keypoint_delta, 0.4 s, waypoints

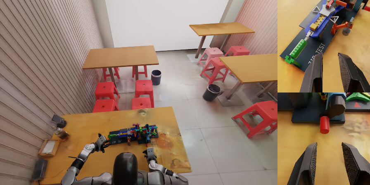R 45 1039 299, -13 55 82, 99 0 15, 32. L -251 920 324, 62 61 48, 62 0 -79, 19. Camera 1085, -2 74 67, 100 3 0

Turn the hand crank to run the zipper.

R501486486493493502502495503 L500500500497500504503500497
